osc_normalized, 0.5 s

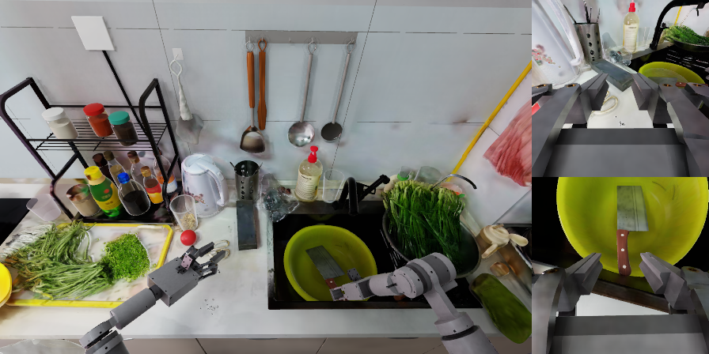R 437 -266 184, 33 9 -94, 30 -95 2, 55. L 510 148 293, 75 -56 -35, -60 -80 0, 34. Base. Camera 102 0 1016, 72 -1 -70, 0 -100 1

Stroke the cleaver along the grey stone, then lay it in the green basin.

[-0.043, -0.018, 0.109, -0.003, -0.001, 0.000, -0.49, 0.000, 0.000, 0.000, 0.000, 0.000, 0.000, 0.05, 0.000, 0.000, 0.000]
